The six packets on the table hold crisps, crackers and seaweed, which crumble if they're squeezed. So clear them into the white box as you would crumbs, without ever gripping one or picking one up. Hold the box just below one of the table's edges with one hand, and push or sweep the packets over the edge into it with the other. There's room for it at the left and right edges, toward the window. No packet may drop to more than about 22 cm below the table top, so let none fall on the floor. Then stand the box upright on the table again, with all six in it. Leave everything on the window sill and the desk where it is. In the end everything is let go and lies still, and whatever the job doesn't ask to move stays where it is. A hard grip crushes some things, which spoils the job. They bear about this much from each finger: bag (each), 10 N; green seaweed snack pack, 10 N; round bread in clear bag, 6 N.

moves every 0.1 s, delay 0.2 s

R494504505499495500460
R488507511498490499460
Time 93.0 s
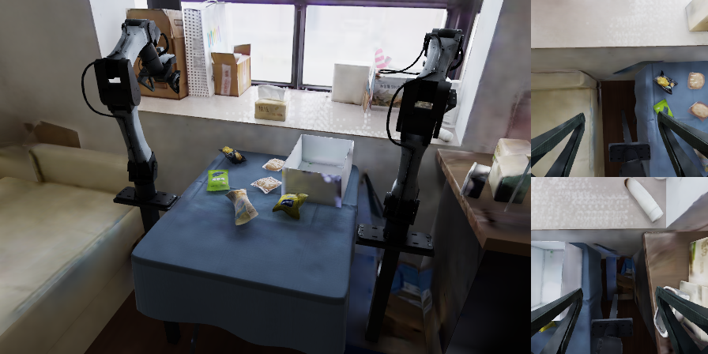C529 R622593517512589544596501472098 L408594576514589543596499471098

R478514521497480498462
R472519529497473497481
R467522532496467497491
R465522533495464497500
R463521534496462498500
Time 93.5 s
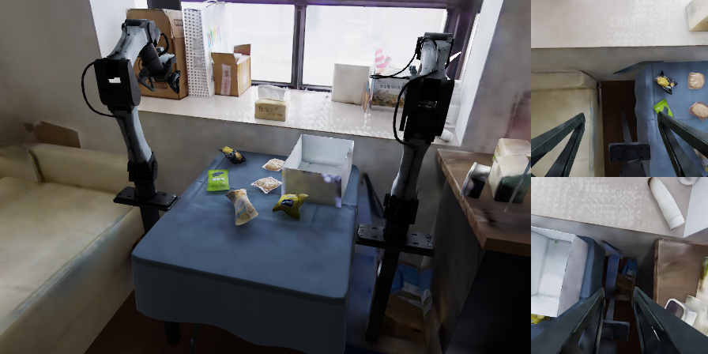C529 R615598523505590542600498491040 L408594576514589543596499471098

R463520534497462498500
R462517534498461499500
R462513535499461499500
R462510538501460499500
R462509537501460499500
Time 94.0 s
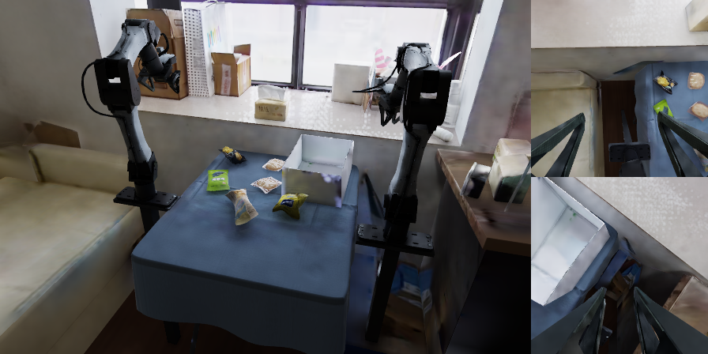C529 R601610535490595530593498538040 L408594576514589543596499471098

R461510536500460499500
R461512536500460500500
R457516540500460500500
R453520543500459501500
R448527547502467501500
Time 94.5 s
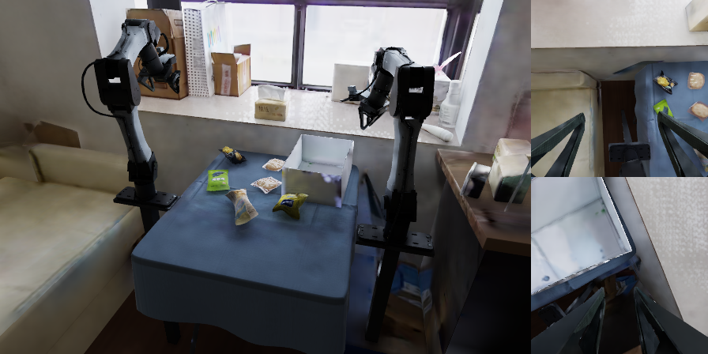C529 R586619550481597515564500577040 L408594576514589543596499471098

R446533550504475502500
R456528539505485503500
R466520532506492504500
R481506519505497504500
R489496513504498504500
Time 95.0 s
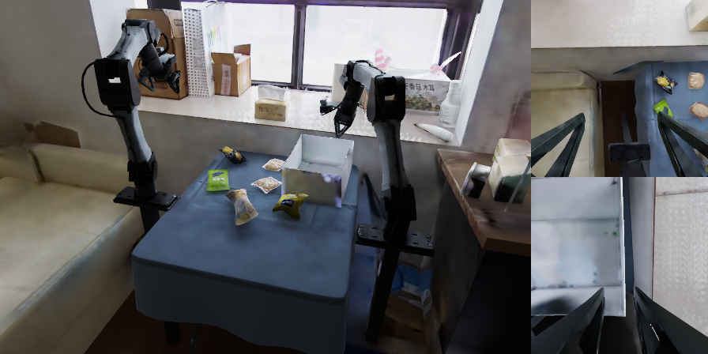C529 R568634566478597506533501594040 L408594576514589543596499471098

R493493508503499503500
R493494507503499503500
R494497504501499503500
R494497504501499503500
R494498503501499503500
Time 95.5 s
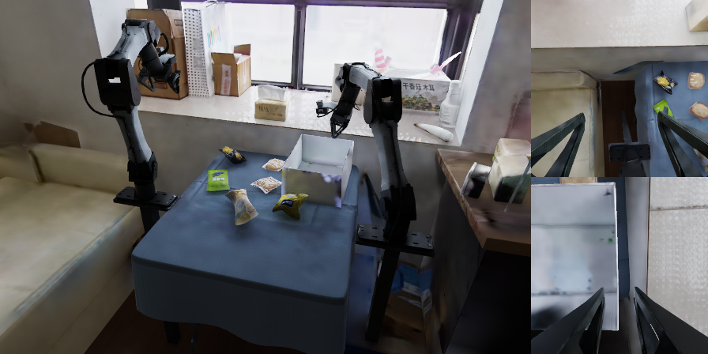C529 R566635569478597509532499595040 L408594576514589543596499471098

R496499501
R497499501
R498499501
hold
hold
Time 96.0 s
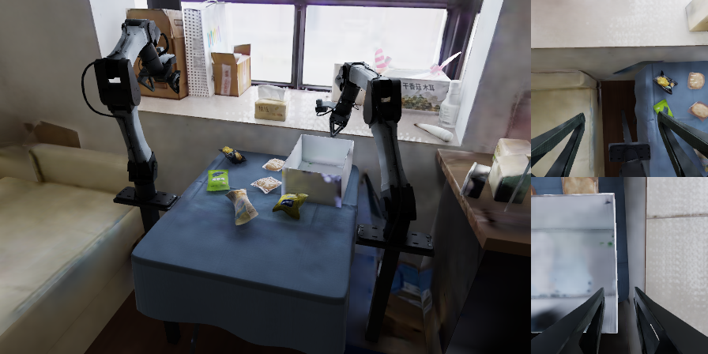C529 R564634570475596509532499595040 L408594576514589543596499471098

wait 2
R497510501
R492520501499500499500
R488534500497500499500
R487542497494500499500
R489543497494501498500
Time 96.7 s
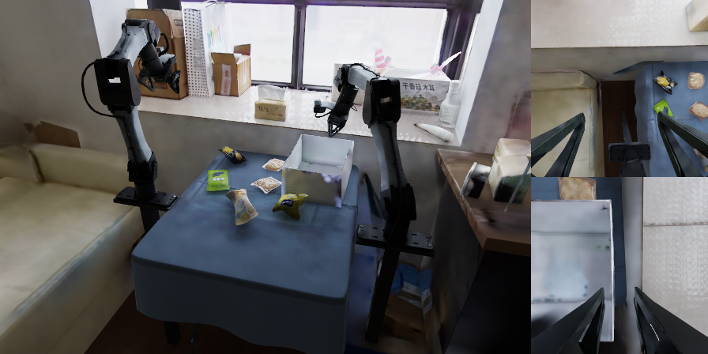C529 R562636572474596512530496595040 L408594576514589543596499471098

R491542496493502498500
R496528495495503498500
R501517495496503498500
R504509495497503498500
R504508496498503499500
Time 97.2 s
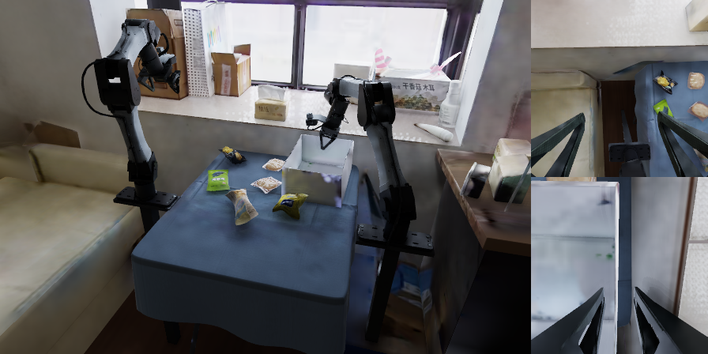C529 R557648572474596508528500596040 L408594576514589543596499471098

R504508496498503499500
R505508496498503498500
R504503497498502499500
R504500499
R503499500
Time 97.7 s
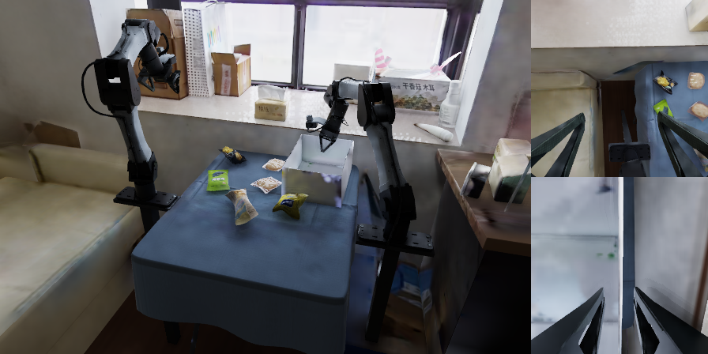C529 R557651571475597506530502595040 L408594576514589543596499471098

R502500499
hold
hold
hold
hold
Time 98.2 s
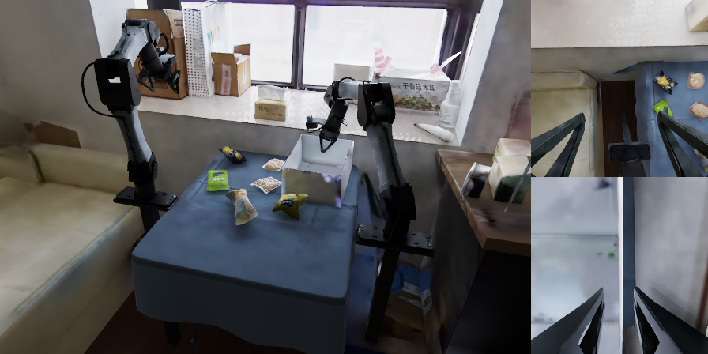C529 R557651571475597506530502595040 L408594576514589543596499471098

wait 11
R500498500501500500460
R500498501501500500460
R500497501501500500485
R500497500
R500497501
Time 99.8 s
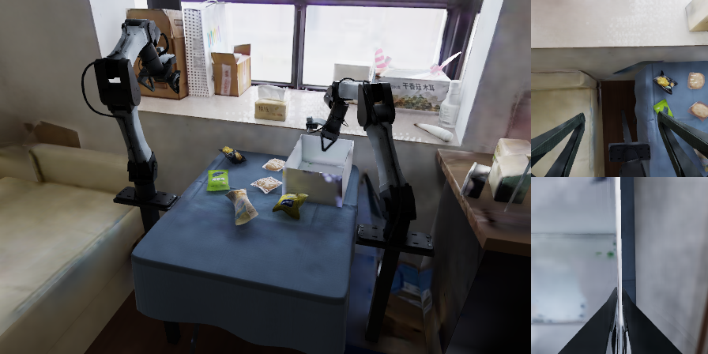C529 R557652571476597505531502595004 L408594576514589543596499471098

R500497501
R500497500
R499497500
R499497500
R500497500
R501488500
R502480500
R501472501
R499465507504500502496
R498472510505500503496
R498484509504500503496
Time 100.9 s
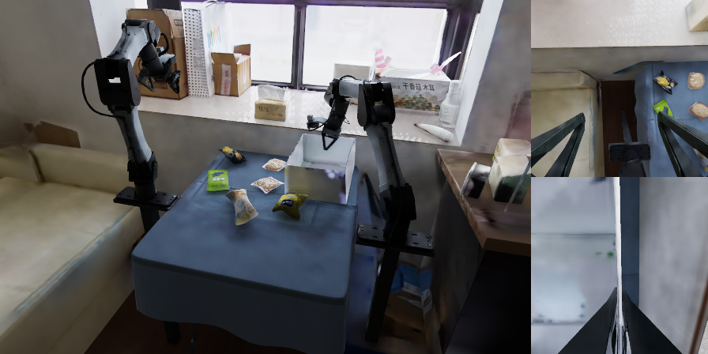C529 R559648569478598503530504595004 L408594576514589543596499471098

R498493506502500502496
R498495505
R498494505501501503496
R497495506502501503496
R497497505
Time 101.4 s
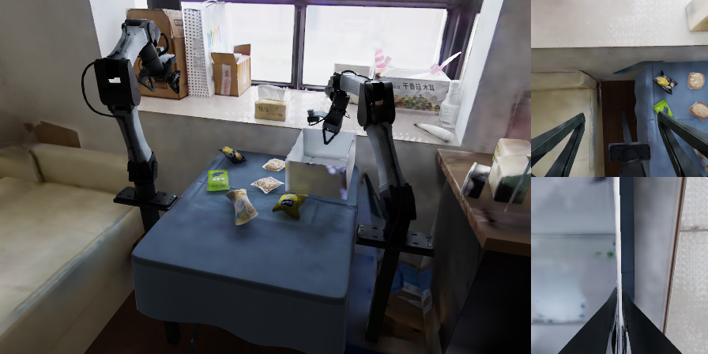C529 R559643570478597505530502595004 L408594576514589543596499471098

R498500502
R498500502
R498502501
R498502501
R498503500
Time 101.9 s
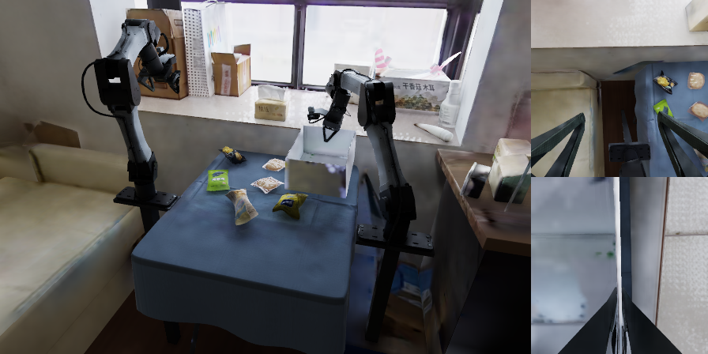C529 R558642571477597507530500595004 L408594576514589543596499471098

R499503500
R500504499
R500504500
R500504499
R500504499
R500504499
R500504499
R500504499
R500503499
R500503499
R500502499
R500502499
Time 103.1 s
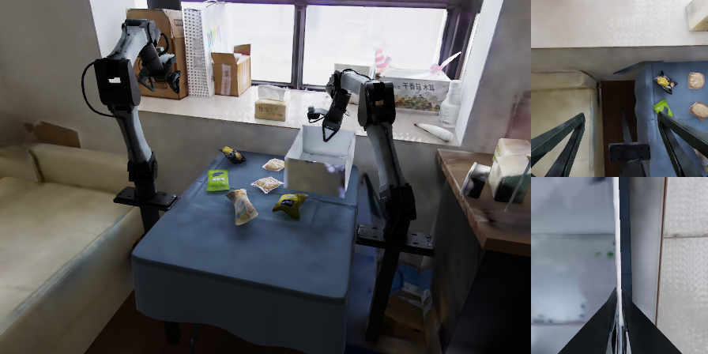C529 R558642571476597507530501595004 L408594576514589543596499471098

hold
hold
hold
R512501495 L507504496499505501460
R525500491 L514507493499510501460
R550495483500498500496 L528514486497520503463
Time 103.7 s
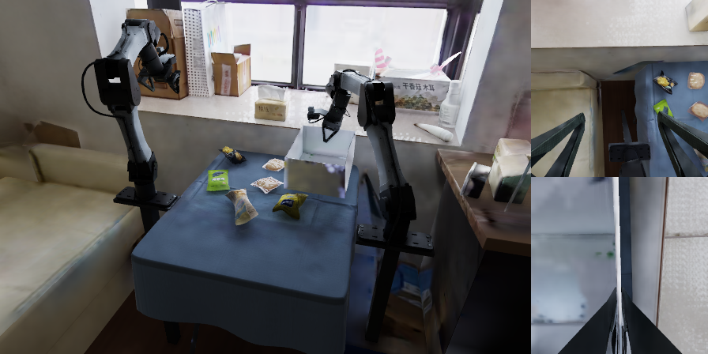C529 R558643571476597506530501595004 L408594576514589543596499471088

R568481479504497500496 L538518480497527504481
R580469478508495501496 L545519475498533504491
R582468477510493501496 L546519474498535504500
R580474474508491501496 L546519475498536503500
R578481472507490500496 L547520475498536503500
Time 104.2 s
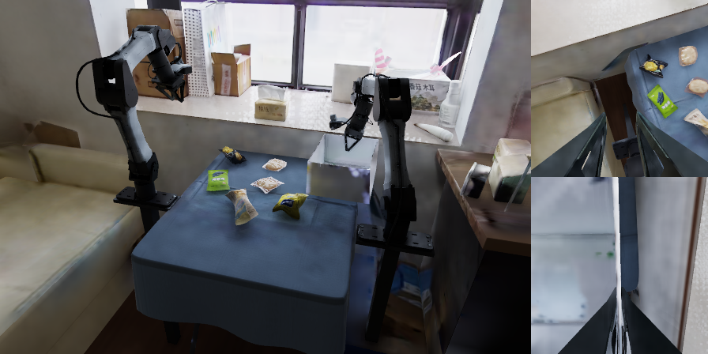C529 R582647563476597501535508593004 L421602570521593531583501444041

R569485474506490499496 L548522475498536504500
R560487473505490499496 L548524474497536505500
R535502475508490498496 L548527474496535506500
R515516475511491497496 L547529474496535507500
R499536472512493495496 L547529473498535508500
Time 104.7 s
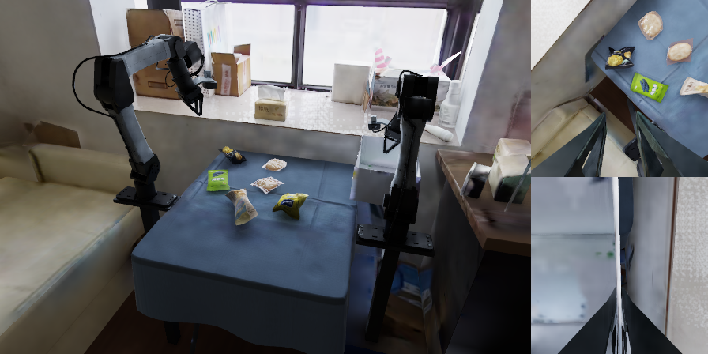C529 R614646554474596504532504594004 L441610559526595516546502411041

R490549469512495495496 L546529472499535508500
R489552472508496496496 L544530472500534510500
R490550476504497498496 L542531474501534511500
R490540484502497498496 L544531476502534511500
R490534490500498499496 L546528478503534509500
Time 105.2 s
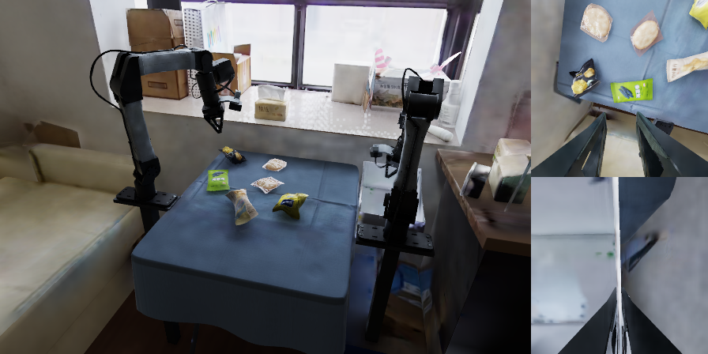C529 R614669544477596518527489596004 L461622546519598499499499400041

R488530489497498499496 L547532483504530506500
R486528488496498500496 L546538488504526505500
R489516491497499499496 L534537497503517504500
R495507494 L523534504503509502500
R499502497 L513518506502504499500
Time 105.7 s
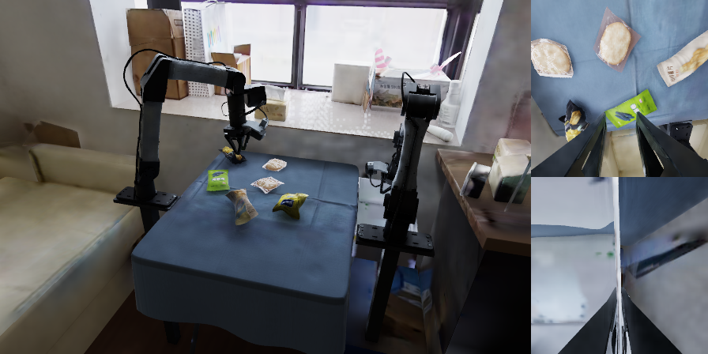C529 R610682540477596519526488596004 L479638536505600494460497409041

R500501498 L504508504
R500501498 L499505501
R500501498 L499505500
L499505500
L499505501
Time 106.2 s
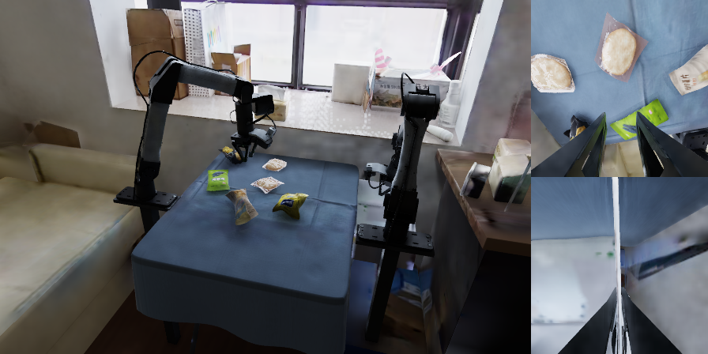C529 R609683539477596518526488596004 L484644537506600496455499411041

R502500499 L499504501
R502500500 L499504500
L499503500
hold
hold
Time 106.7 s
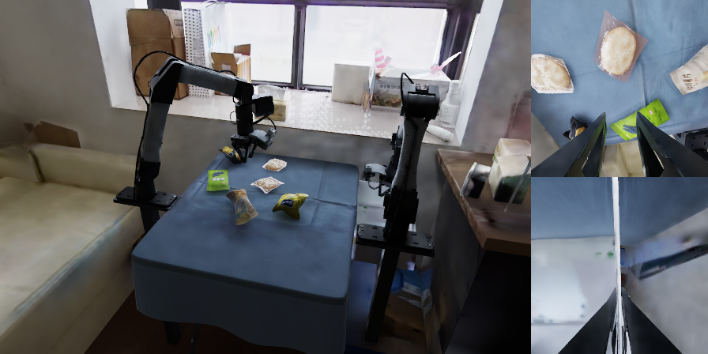C529 R609683539478596517526489596004 L484645537505600495454498411041

hold
hold
L500507499502499504500
L500516498504497508500
L500528497506495513500
L500533496508492516500
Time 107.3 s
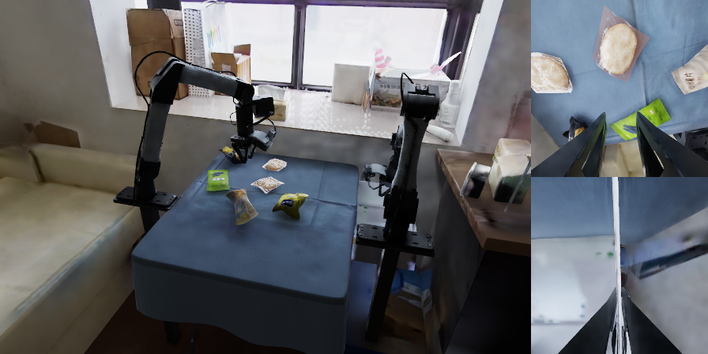C529 R609683539478596517526489596004 L484646537502600496454498411041

L501532498509491515500
L503527500511490513500
L504518503509492507500
L505513504506494503500
L505511504504496499500
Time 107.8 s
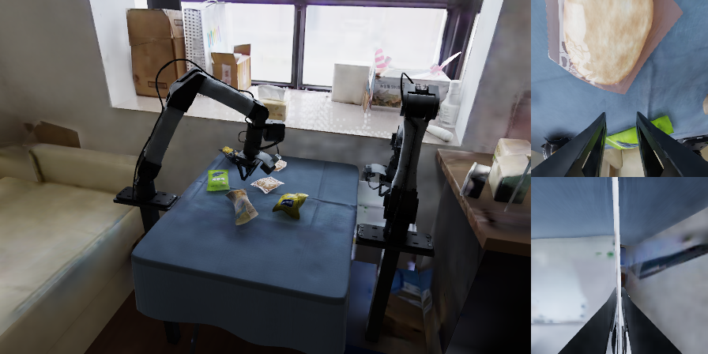C529 R609683539478596517526489596004 L482662535480598503460495409041

L505512503503497498500
L512511497500498496500
L520509491498498495500
L533508486496499490500
L544507481493500486500
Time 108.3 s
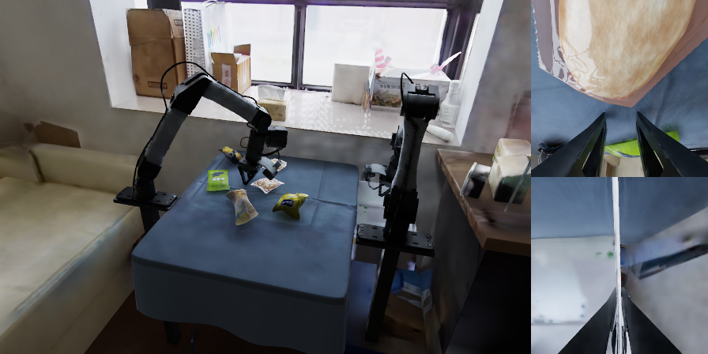C529 R609683539478596517526489596004 L484666536481598507462499407041

L550504476491500484500
L552504471488500483500
L539503474489500487500
L537503473488500488500
L537504473488500488500
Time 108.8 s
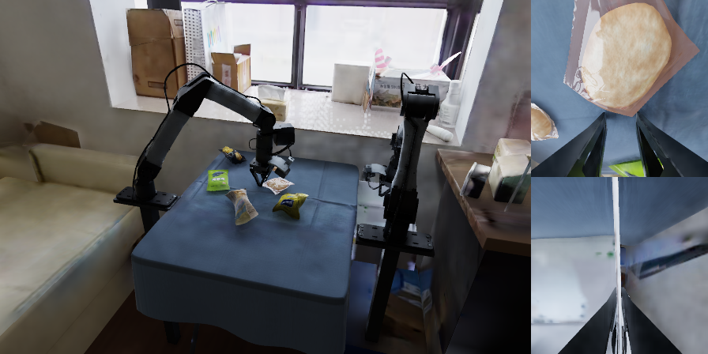C529 R609683539478596517526489596004 L499666533498600505461504408041

L531504477490499490500
L532506474489499490500
L536507473489499488500
L529509476490499491500
L529511473489499492500
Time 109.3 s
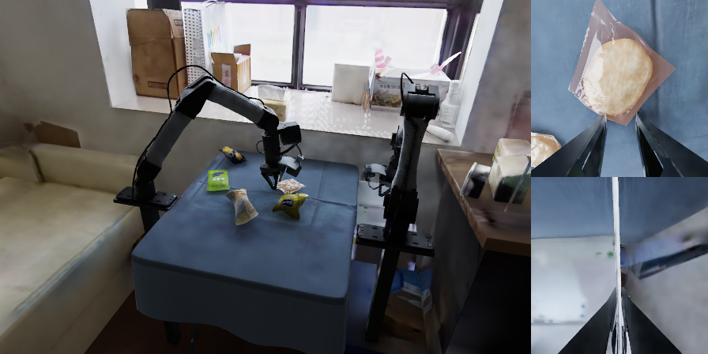C529 R609683539478596517526489596004 L512666528515599498461504408041

L532512472488498490500
L526513474490499493500
L524515472489499494500
L529512471489498492500
L523512473490499494500
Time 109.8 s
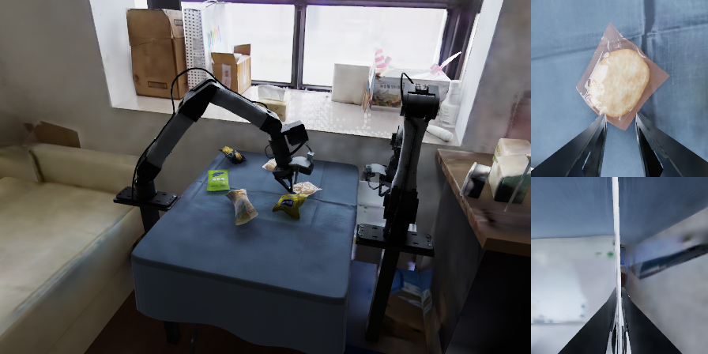C529 R609683539478596517526489596004 L525666523533594493463505407041

L522515473490498495500
L528515473490497492500
L522514475491498495500
L522514474491497495500
L528514473490496493500
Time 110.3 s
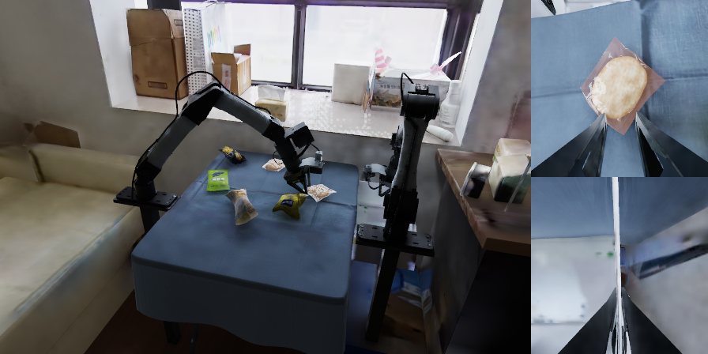C529 R609683539478596517526489596004 L538665518549587488467506406041

L536514470490495490500
L537514471489494489500
L523514477491496495500
L522515480492495495500
L529511481493495493500
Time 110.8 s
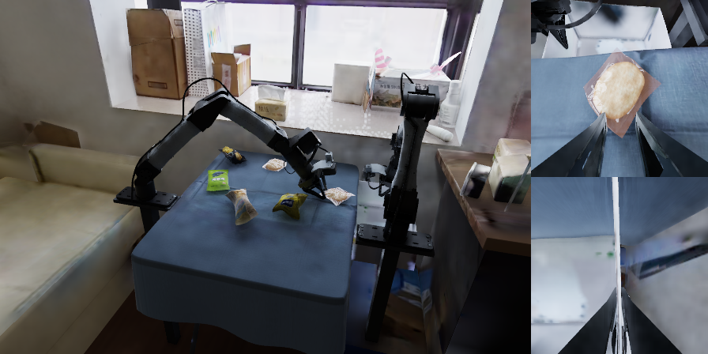C529 R609683539478596517526489596004 L553665512565575486474505404041

L536512480494495494500
L539512481495496497500
L525513487496497499500
L521511490496498499500
L522510491497499499500
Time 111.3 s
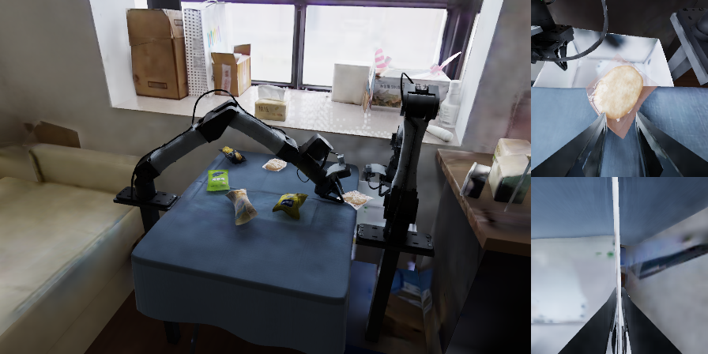C529 R609683539478596517526489596004 L567665506574565485479502402041

L517509492
L507507493
L499498495
L497486495
L490469497
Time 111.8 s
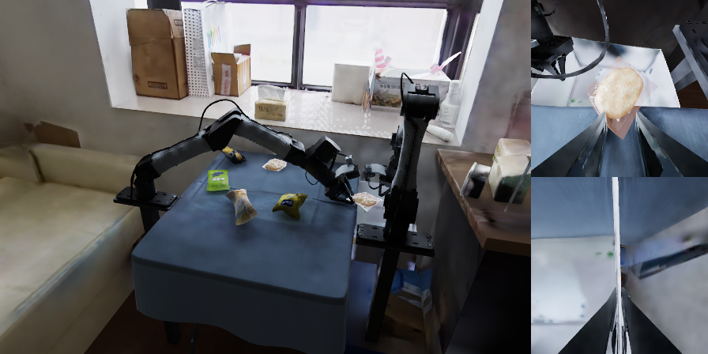C529 R609683539478596517526489596004 L574665505577563485480501402041

L483452499
L473440501499500500500
L469428504499500497500
L473427504499500495500
L478435503500500495500
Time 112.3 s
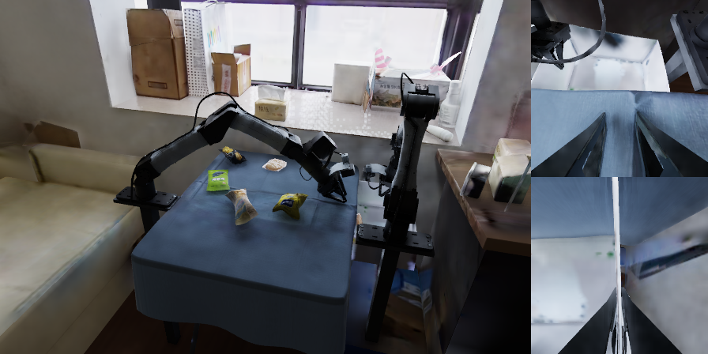C529 R609683539478596517526489596004 L565662505571569485480499402041

L487455503500500496500
L493472503
L497480504
L498481504
L500500500500500500500
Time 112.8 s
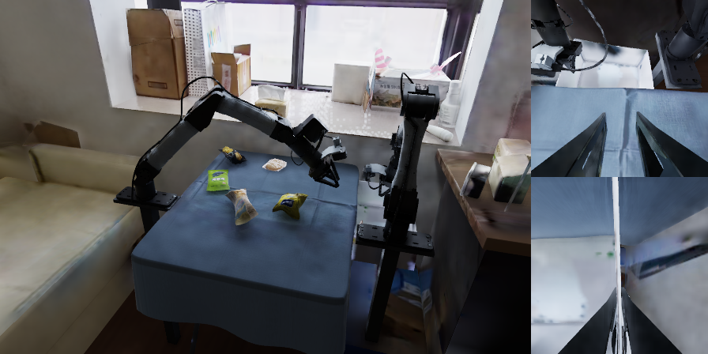C529 R609683539478596517526489596004 L559649504572568485480500402041

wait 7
L493493508500501501500
L487488515501501502500
L472476533502502505500
L462459547503504504500
L457448559505507503500
